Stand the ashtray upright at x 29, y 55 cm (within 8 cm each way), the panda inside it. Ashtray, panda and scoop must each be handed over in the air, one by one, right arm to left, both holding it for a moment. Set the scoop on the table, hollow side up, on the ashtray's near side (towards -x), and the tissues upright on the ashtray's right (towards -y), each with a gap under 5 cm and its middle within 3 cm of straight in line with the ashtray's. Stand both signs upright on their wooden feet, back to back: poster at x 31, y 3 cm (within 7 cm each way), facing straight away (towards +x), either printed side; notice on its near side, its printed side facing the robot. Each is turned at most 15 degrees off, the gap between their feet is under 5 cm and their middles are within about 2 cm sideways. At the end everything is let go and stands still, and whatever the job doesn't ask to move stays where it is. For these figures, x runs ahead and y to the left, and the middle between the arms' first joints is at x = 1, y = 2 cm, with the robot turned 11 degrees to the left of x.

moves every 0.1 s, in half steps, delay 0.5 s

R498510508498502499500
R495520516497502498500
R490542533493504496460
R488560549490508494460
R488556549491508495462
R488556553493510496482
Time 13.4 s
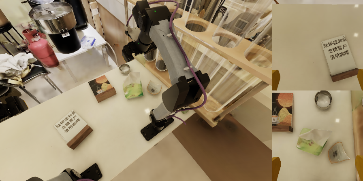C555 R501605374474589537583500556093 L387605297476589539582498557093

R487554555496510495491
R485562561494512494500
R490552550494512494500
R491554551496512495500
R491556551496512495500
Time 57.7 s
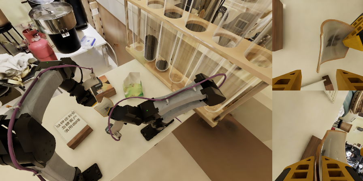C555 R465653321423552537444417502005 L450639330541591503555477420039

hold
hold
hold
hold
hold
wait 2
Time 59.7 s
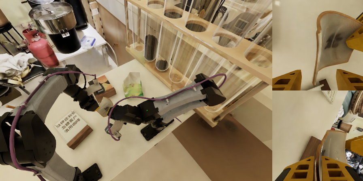C555 R465653320423552536445417502004 L452649328543590499554473420039

L517492515512498495500
L515488514511498497500
L514484513511498497500
L512480511511500497500
L510480510509498496500
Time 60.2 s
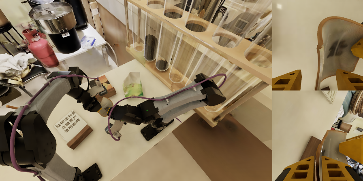C555 R465653320423552536445417502004 L454652329543590501553476419039

L508480509509498496500
L508480509509498496500
L509482508508500498500
L507488504
L505494503503500499461
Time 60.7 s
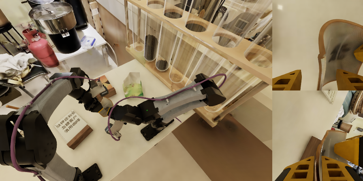C555 R465653320423553536444417502004 L454653329544590502553476419039

L501498503501500498461
L499500502500500500484
hold
hold
hold
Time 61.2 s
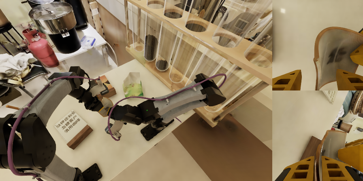C555 R465653320423553536444417502004 L456650330545589506553479418028

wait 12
R500500500500500500518
R500500500500500500518
R503500499500500500513 L499500502
R504498498 L495504501
R516492493 L493504500502504504497
R528484488 L495504501501504505497
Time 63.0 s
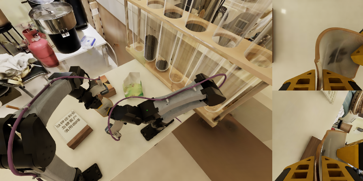C555 R465653320423553536444417502006 L455650330544589506553479418004

R542476492498508499500 L488496497502504504497
R550478501497514498500 L481488496502502504497
R551486527492528498500 L460484489501492503497
R546490548488538500500 L441480482499484502497
R542498564486544501500 L421486468496474500497
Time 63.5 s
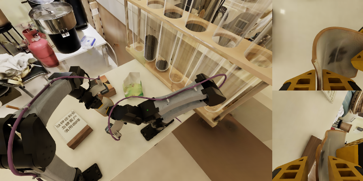C555 R466652320422552536445416502021 L456650330546589506554477419004

R536502569485548503500 L417492456495468497497
R529504554487538502500 L440500456495474497497
R526498547485534505500 L442510452490472497497
R527496548484534507500 L439514453490470494497
R524498542486532508500 L444516456491474495497
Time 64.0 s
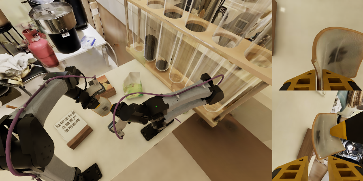C555 R472644323424550542451414515021 L449648330546588508561475425004

R525498537483530509500 L437516454491470495497
R526500538482530511500 L438514452491468495497
R524500535483528509500 L446512457493472496497
R527500534482528511500 L440514456490470497497
R528500532481530512500 L441514454490468497497
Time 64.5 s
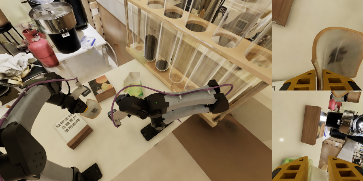C555 R477643335436550558462414533021 L435649323547587515576469442004

R523502527482526511500 L449514456490472497497
R528502528482528511540 L446516450489470496497
R530502529481528512540 L444516449490468494497
R527504525484526512536 L452514451490474494497
R530506524483526513516 L450516450488470493497
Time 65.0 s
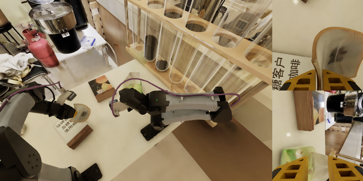C555 R482641343445551567477414546021 L422651318546586522585464462004

R533506526482528515508 L449518449486470492497
R529504522483524513500 L455520453488474493497
R531502523482526515500 L450524450487470490497
R532502521483528518500 L448528451484468488497
R528506516485524514500 L454528455484472488497
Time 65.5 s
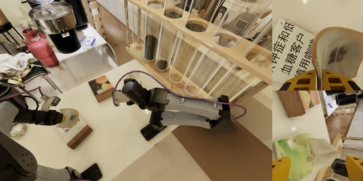C555 R488640351456552573495417555075 L409652311543586529590460484004

R534508517485526514500 L450526455484470488497
R537510517482528515500 L443522455485468489497
R533510515483526513500 L447518460488472493497
R534510513484526516500 L440520456488470493497
R536514514483528518500 L438520455486468492497
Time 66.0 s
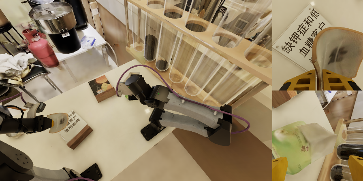C555 R496639358468553579517422560075 L396654304539585535589456508004

R533516510485524514500 L444520461486474492497
R536514509484526516500 L440522456486470492497
R537516508483528518500 L440524451484468491497
R531514506484524516500 L448522454484472491497
R535518504484526516500 L443524451484470491497
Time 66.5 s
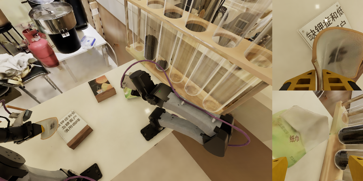C555 R503638362478555581534427559075 L386656298536585539583452528004

R536520502484528519500 L440526449483468490497
R534520501485524517500 L447526453483472490497
R535520500484526519500 L442528448483470490497
R538520499484528519500 L442530445481468489497
R532518497485524517500 L450528448483472490497
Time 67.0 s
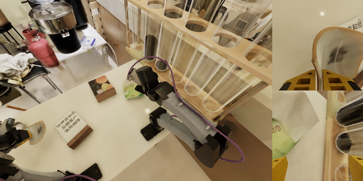C555 R513639366491558581554435553075 L372658292530585544571450549004

R534522494486526520500 L444530445481468489497
R537524492487528522500 L443532444480466486497
R533522491487524518500 L449530449481472489497
R535524488488528521500 L452532447481472489497
R539528485486532524500 L457532447482472487497
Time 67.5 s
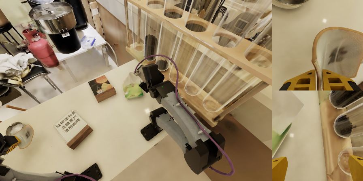C555 R523640368504562578571443541075 L359660285523585547555449566004

R550532481487538527500 L463528456483478490497
R554534478487542527500 L475528460484482491497
R547534474488540528500 L493524468484492491497
R544538472487540530500 L501522475488498493497
R544542468489542531500 L501522478487500495497
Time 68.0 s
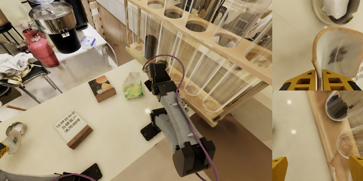C555 R532642367513565574584453526075 L347662279517586548537449578004

R542544464489542531500 L504522477487502495497
R538546462492542530500 L504522477489502496497
R536550458492542530500 L504522477489504496497
R533554455494542531500 L505520480490504497497
R531560451493542533500 L504514486492504498497
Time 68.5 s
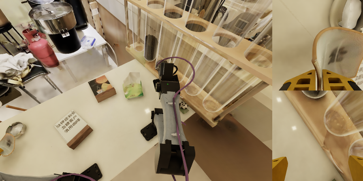C555 R546645364527570566593464500075 L343663277515587548529450582004

R527564449494542534500 L502504492
R523562449495542532500
R518562448498542531500
R515560451499538530500
R503554463498528527500
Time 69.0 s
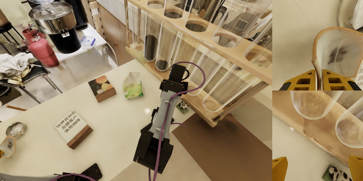C555 R558647358539573557592477467075 L343666274517588544527453584004

R499550469499522525500
R494546474499518522500
R494548474500518521500
R492546477501516519500
R488542484501510519500
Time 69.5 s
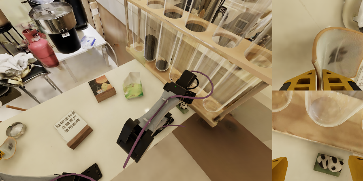C555 R568652348547576544578488439075 L344666273518589542529454584004

R489536487500508516500
R489536487501508514500
R489538487501508514500
R489538487501508514500
R489534491501506514500
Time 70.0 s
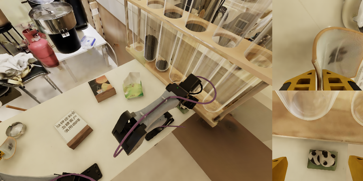C555 R571654343549578539569493428075 L344666273518589542529454584004

R489532496502502513500
R485532498502500513500
R484530500500498512500
R483530502500498512500
R485530503500498512500
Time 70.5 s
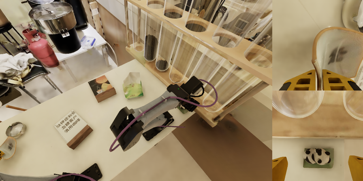C555 R573656340550579535563495422075 L344666273518589542529454584004

R485530503500496512500
R486524504499496509500
R492512502
R496504502
hold
